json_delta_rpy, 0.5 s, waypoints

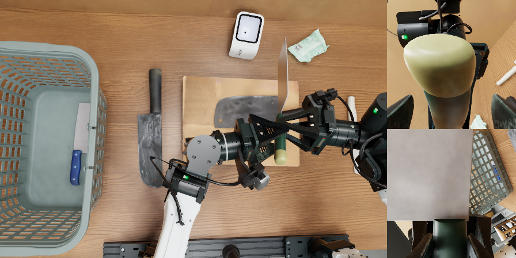R 353 -35 312, 16 96 -21, -47 -11 -88, 27. L 324 -20 323, 13 -99 2, -52 -9 -85, 64. Camera 296 205 851, 9 -9 -99, -1 -100 9

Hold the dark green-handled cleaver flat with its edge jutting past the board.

{"right": {"position": {"x": 0.5, "y": 0.1, "z": -0.8}, "rotation": {"roll": 0.0, "pitch": -0.1, "yaw": 0.0}, "grip": 0.00}, "left": {"position": {"x": 1.5, "y": 0.1, "z": 2.1}, "rotation": {"roll": -0.1, "pitch": -0.4, "yaw": 0.4}, "grip": 0.00}}
